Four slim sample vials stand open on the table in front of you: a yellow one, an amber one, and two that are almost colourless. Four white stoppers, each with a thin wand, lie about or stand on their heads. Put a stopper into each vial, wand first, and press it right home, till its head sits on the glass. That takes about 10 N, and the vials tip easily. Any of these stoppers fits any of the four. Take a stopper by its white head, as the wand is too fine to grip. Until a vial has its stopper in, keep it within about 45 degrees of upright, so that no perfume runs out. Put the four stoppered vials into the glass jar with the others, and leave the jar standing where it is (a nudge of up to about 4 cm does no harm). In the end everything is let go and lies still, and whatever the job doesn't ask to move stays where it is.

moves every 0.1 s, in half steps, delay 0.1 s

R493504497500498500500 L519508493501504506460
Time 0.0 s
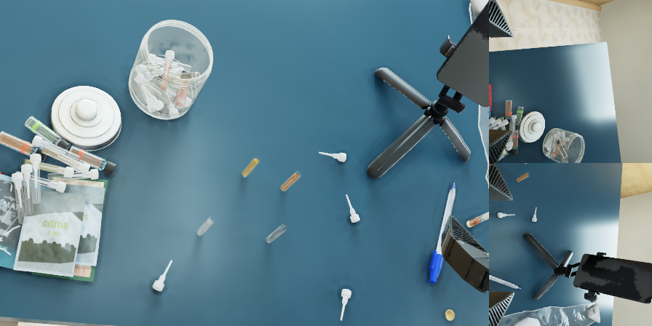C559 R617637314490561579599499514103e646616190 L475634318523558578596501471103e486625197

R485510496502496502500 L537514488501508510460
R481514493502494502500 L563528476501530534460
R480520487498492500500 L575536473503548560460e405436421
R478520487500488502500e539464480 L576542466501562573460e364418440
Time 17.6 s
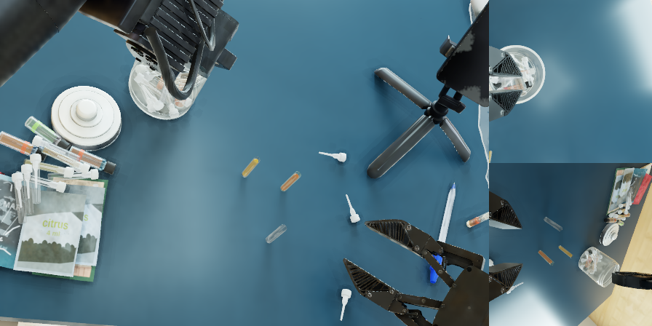C559 R592660310444557559523442578032e674596204 L536645352525587544588498453016e466598271

R501502518535446422493 L493488440520528483500
R505502521533442422500 L487504429519530481500e396494402
R503500522529440425500 L489514425519532481500e395480396
R506500525526436427500 L484524423520532483500
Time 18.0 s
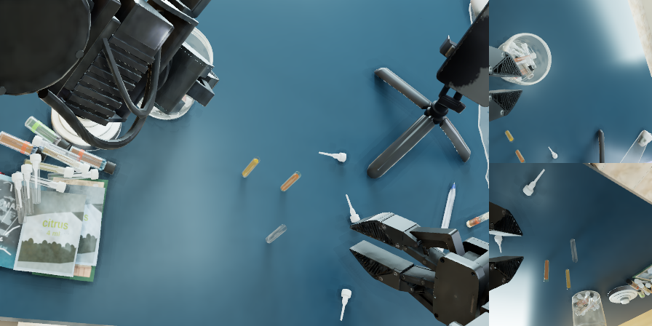C559 R593661313458573554455432558026e679592220 L537642342548573549575495434016e450596256

R508502525522434428500 L488530419518532483500
R513502530518432429500 L488536417518534483500
R507500531514428433500 L488538417518534483500
R510498537513426435500 L486540421512526486500
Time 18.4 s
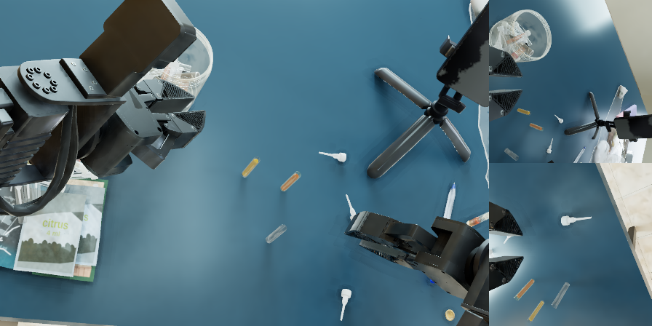C559 R595664315474586544407465514026e676593235 L537643329570555546556499417016e436590239

R510498539509424436500 L487540427506520489500
R508504543505444455500 L491532441505516493500
R509510549504462471500 L491526453503512495500
R508514527500482486500 L495518466501506496500
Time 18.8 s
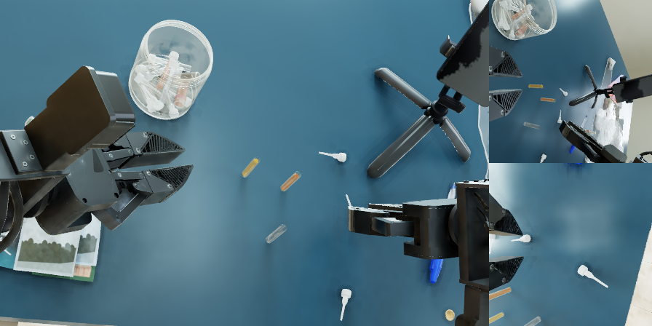C559 R598667322487591539404498472026e669594251 L536647317579547540545500411016e432585231

R502508514 L494516477e498500484
R500504502 L498510486
R500502500 L501504494
hold
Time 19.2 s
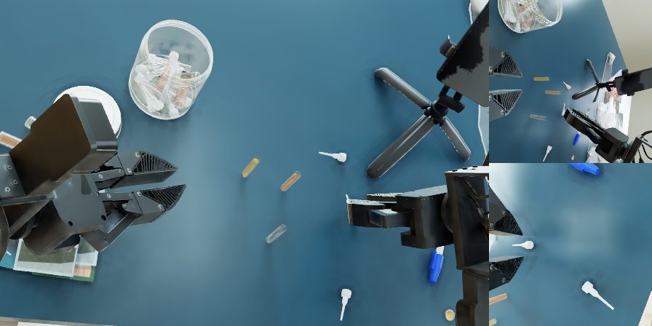C559 R598667324488591538405500470026e667594254 L535649315579547540545500411016e432585229

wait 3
R504512499
R504522501
R502524498
R500520498
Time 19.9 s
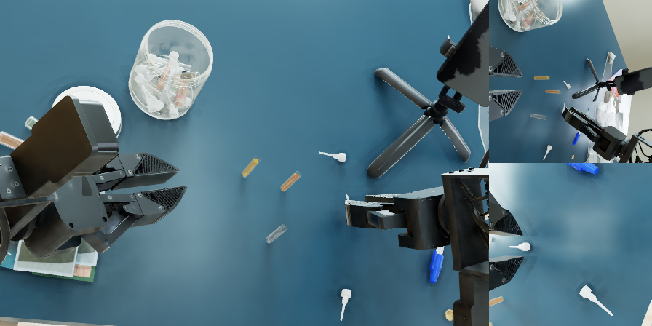C559 R599670324488592539405500470026e667595254 L535649315579547539545500411016e432585229

R500514498
R500510498
R498504498500502500474
R498500498500502500474
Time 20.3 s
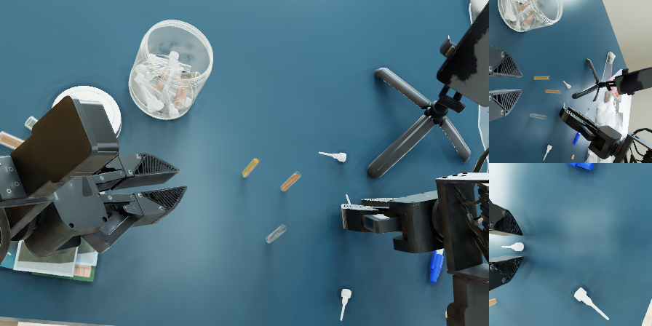C559 R598672324488591539404500470018e667596254 L535649315579547539545500411016e432585229

R500502498500500500483
R502502498500500500492
R502502498500500500492
R502502498500500500492
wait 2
R497492496
R495480497
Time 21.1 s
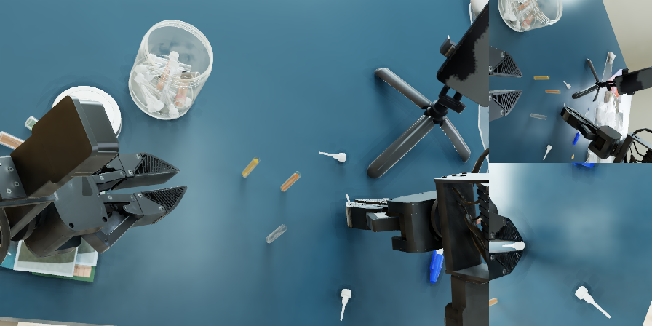C559 R598672323488592539404500471009e667596252 L535649315579547539545500411016e432585229

R476462491504524516492
R460448490508550529492
R462464477504568542492
R471480480504578552492
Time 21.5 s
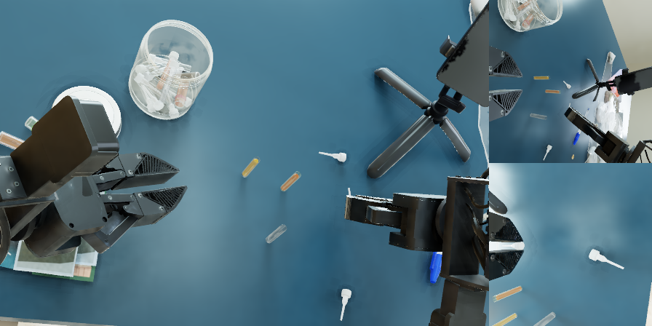C559 R592663322485587547402482501009e668599244 L535649315579547539545500411016e432585229

R481490479502580556492
R478492477501576561492
R474490478500574565492
R475490480498574567492
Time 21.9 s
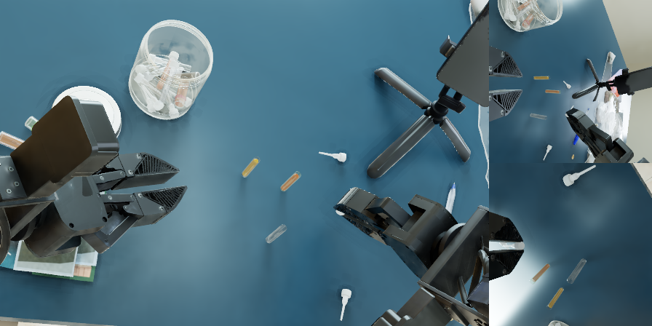C559 R588660320479578559433445550009e665608225 L535649315579547539545500411016e432585229

R475490480496572569492
R475490482495568572492
R477490481495566576492
R479488483493564578492
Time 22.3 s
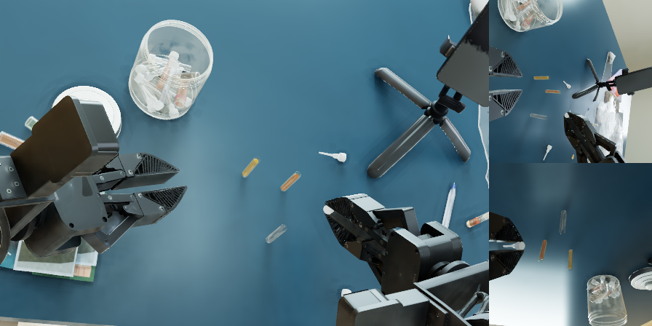C559 R583657318474566570499427568009e650617206 L535649315579547539545500411016e432585229

R479490483491562578492
R482488489492560580492
R484490488490556582492
R488488488490552584492e418482425
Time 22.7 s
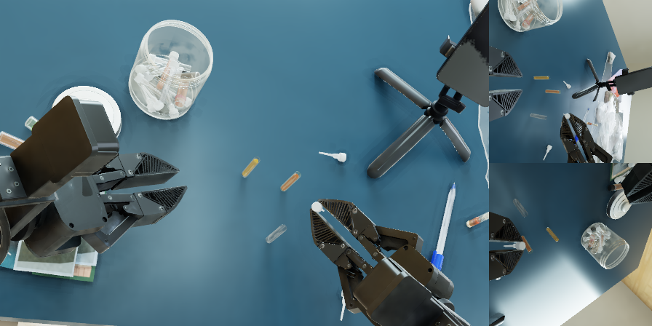C559 R577655315468553578564451559009e631620187 L535649315579547539545500411016e432585229

R484488486488550585492e427476434
R482490485488546583492
R480498485494528552492
R483516482494512517492e504490487
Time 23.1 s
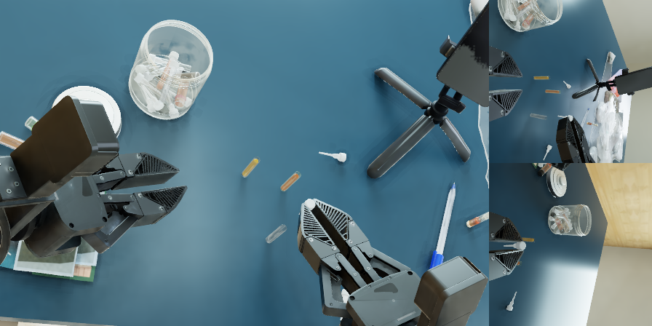C559 R572652312467541585593498537009e618616176 L535649315579547539545500411016e432585229

R486512490e542504508
R489510496
R498506502
Re513504506
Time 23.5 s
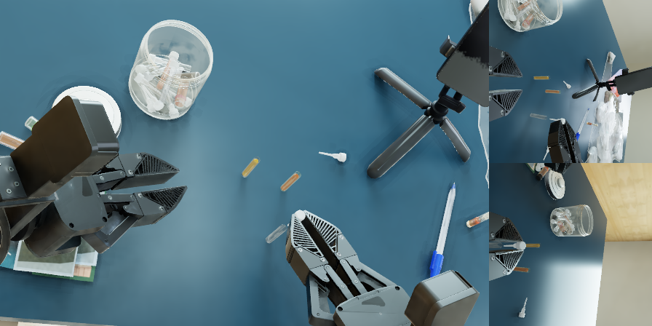C559 R570654311467541585593500536009e620615176 L535649315579547539545500411016e432585229

Re513502506
hold
hold
hold
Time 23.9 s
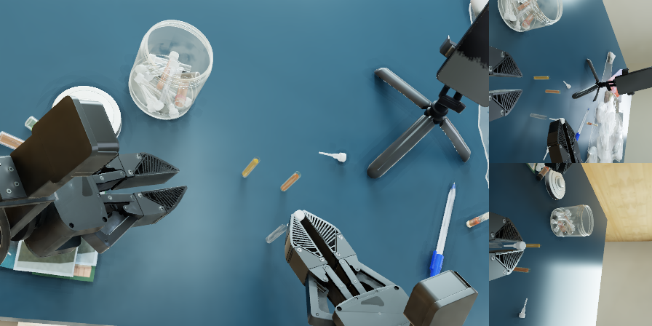C559 R570654311467541585593500536009e622616176 L535649315579547539545500411016e432585229

R500512500
R498524498
R500532498e539506518
R502534500e550508525
R500530502
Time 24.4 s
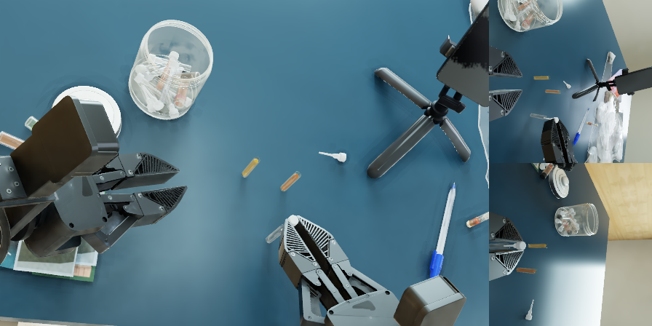C559 R570659311467541585593500536009e625616178 L535649315579547539545500411016e432585229

R498526500
R500514500e524504515
R500506500e524502513
hold
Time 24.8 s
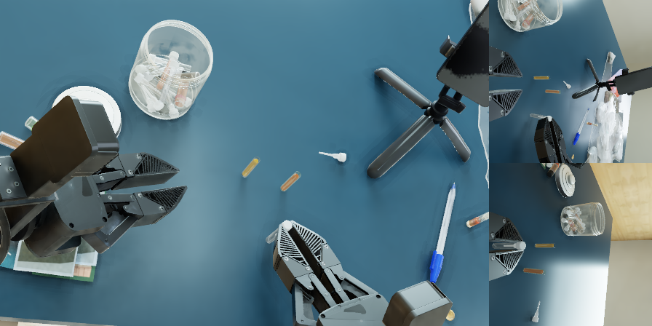C559 R570662311467541585593500536009e629617180 L535649315579547539545500411016e432585229

hold
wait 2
R501512496
R499520492496500499492
R502530488493500497492
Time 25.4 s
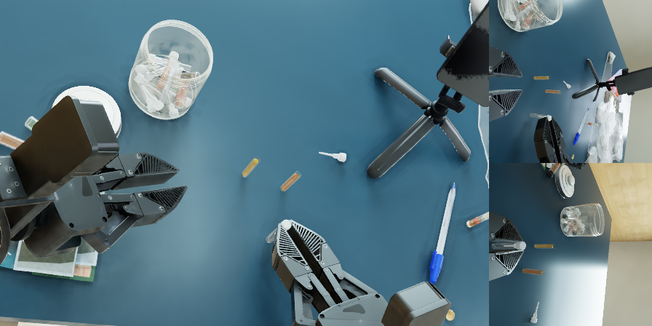C559 R570663311467540585593500536009e631617182 L535649315579547539545500411016e432585229

R502534486491500497492e530500514
R504534485491500497492e535500517
R503542481491496493492
R503542481491498495492
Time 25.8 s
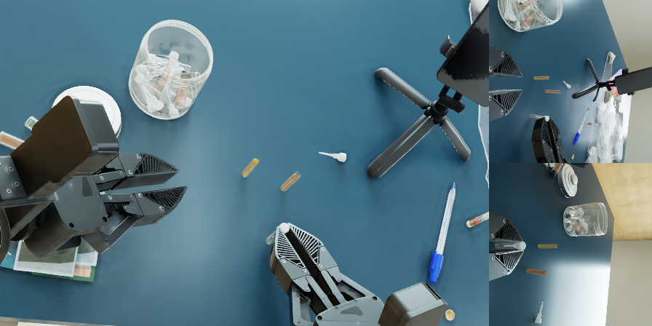C559 R570664311467541585593500536009e634617183 L535649315579547539545500411016e432585229

R505540481491500495492
R505540479489500496492
R505540479489498496492
R505540481489498496492
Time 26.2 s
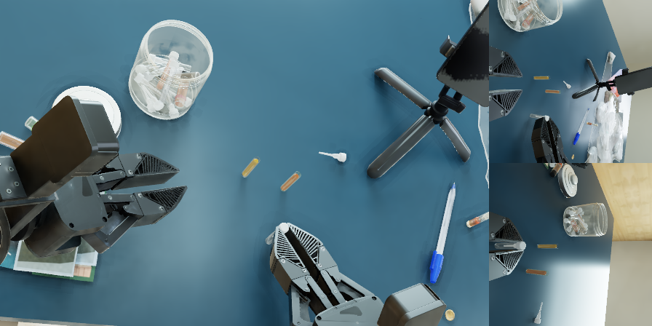C559 R570664311467541585593500536009e634617184 L535649315579547539545500411016e432585229

R505540481489498496492
R505540481489500496492
R505540481489500496492
R501500494496500499492
R497458509502500500492
R477420534507498505492
R459390561512498510492e496528553
R441398578515488522492e499534577
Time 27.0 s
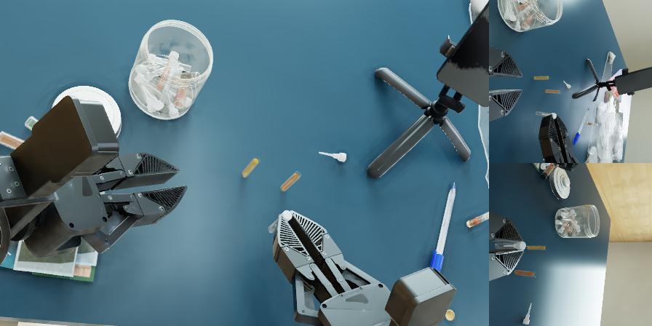C559 R566654316466540585593502537009e633620189 L535649315579547539545500411016e432585229

R434412585520480527492
R446440583509476521492
R447450581498472516492e503526617
R456452581491474507492e506518637
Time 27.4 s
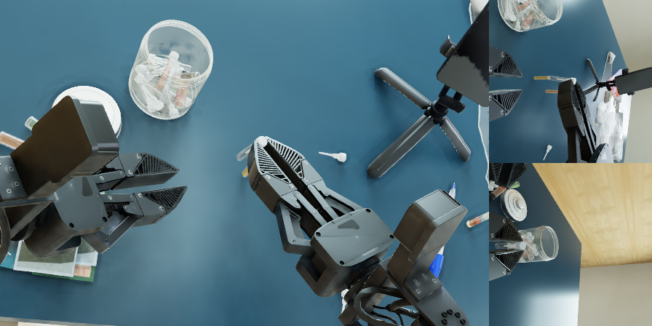C559 R552641330444528578583516553009e632625207 L535649315579547539545500411016e432585229

R459458579486474498492
R459458575480476487492
R458462573479478479492
R458464571479480471492e464450691
